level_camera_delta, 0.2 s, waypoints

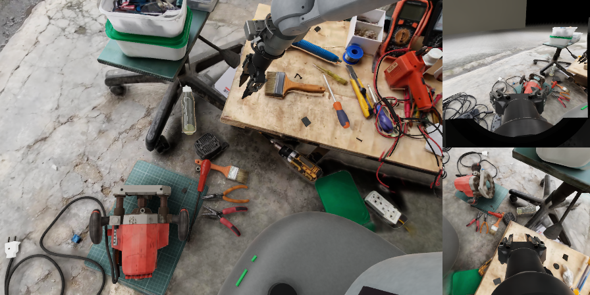R 63 710 483, -30 95 -4, -17 -2 98, 41. L -234 573 -192, -47 58 67, 82 1 57, 97. Camera 961, 0 92 39, 100 0 0

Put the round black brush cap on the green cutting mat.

R543493558500516502501
